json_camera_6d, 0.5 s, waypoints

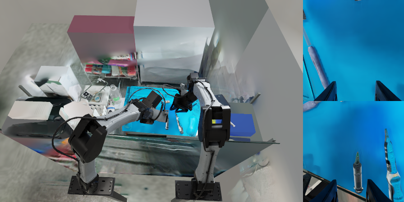R 123 45 982, -51 47 72, 86 37 36, 34. L -6 74 975, 15 15 98, -15 98 -13, 41. Camera 938, -1 -53 -85
{"right": {"position": [0.123, 0.045, 0.982], "rotation": [0.091, -0.801, 0.592, 0.857, 0.366, 0.363], "gripper": 0.034}, "left": {"position": [-0.006, 0.074, 0.975], "rotation": [0.978, 0.123, -0.170, -0.146, 0.981, -0.126], "gripper": 0.041}}

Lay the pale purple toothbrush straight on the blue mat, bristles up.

{"right": {"position": [0.127, 0.019, 0.964], "rotation": [0.086, -0.842, 0.533, 0.708, 0.428, 0.562], "gripper": 0.034}, "left": {"position": [-0.022, 0.012, 1.012], "rotation": [0.983, -0.048, -0.175, -0.014, 0.942, -0.336], "gripper": 0.042}}
